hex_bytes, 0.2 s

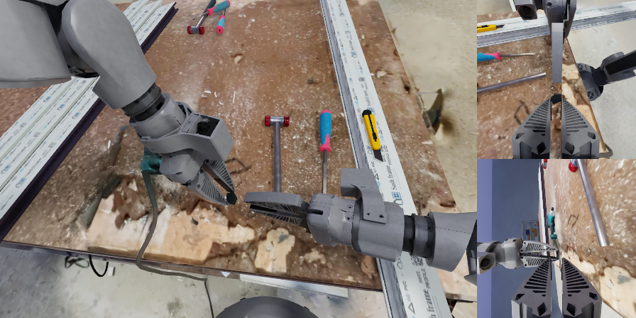R -19 426 159, -89 30 33, 26 95 -16, 25. L -80 437 184, 30 94 -17, -36 -6 -93, 24. Camera 537, -10 85 52, 99 12 0

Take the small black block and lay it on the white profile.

7FF808884800800800CA0800800800800800800D7E
